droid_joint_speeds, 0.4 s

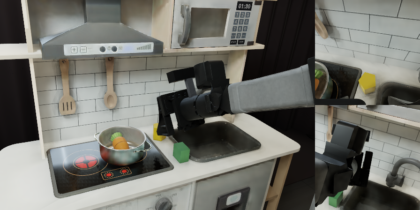R joints -3 91 63 -2 -15 -9, 457 12 50, 85 21 -48, 25 -97 0, 74. Camera -114 342 402, 82 -41 -39, -43 -90 6

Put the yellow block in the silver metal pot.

[-0.01, 0.01, 0.00, 0.00, -0.01, -0.01, 0.00]
